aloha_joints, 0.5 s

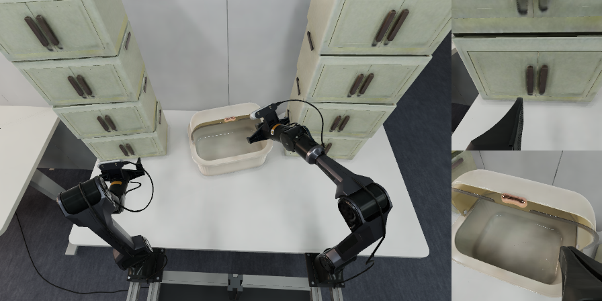R joints 28 95 -74 -4 22 -3, 435 -86 278, 67 38 -64, 53 -85 5, 0. L joints 33 98 -18 27 -57 -7, 344 433 158, 92 16 -36, 18 -98 0, 99. Camera -149 7 1024, 54 3 -84, 2 -100 -2
[0.570, 1.706, -0.317, 0.466, -0.987, -0.122, 0.99, 0.487, 1.663, -1.298, -0.068, 0.381, -0.054, 0.00]

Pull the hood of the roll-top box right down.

[0.570, 1.706, -0.317, 0.466, -0.987, -0.122, 1.00, 0.603, 1.863, -1.713, -0.019, 0.659, -0.069, 0.00]
